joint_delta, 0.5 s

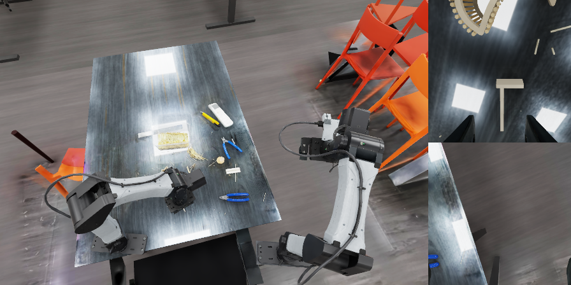R joints -14 77 98 -84 -6 -10, 275 -360 307, 47 0 -88, -3 -100 -2, 98. L joints -55 95 55 -52 0 -90, 150 93 32, -2 2 -100, 57 -82 -2, 37. Camera -110 -42 949, 53 2 -85, 6 -100 1

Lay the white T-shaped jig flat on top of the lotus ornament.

L497516478544500498499
